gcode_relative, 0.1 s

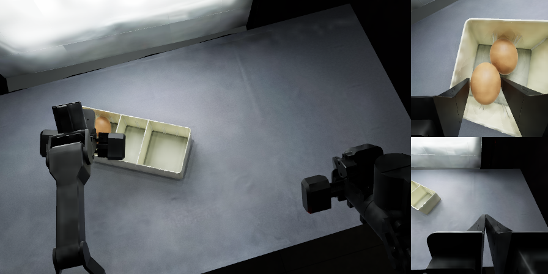R 352 -255 275, 74 -1 -67, -1 -100 1, 0. L 607 230 48, 48 6 -88, -24 -95 -20, 45. Camera 225 29 974, 32 -9 -94, -26 -97 0

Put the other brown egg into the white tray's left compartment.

T2 G91 G1 X0.4 Y0.7 Z0.5 A0.0 B0.0 C0.0 S56.3
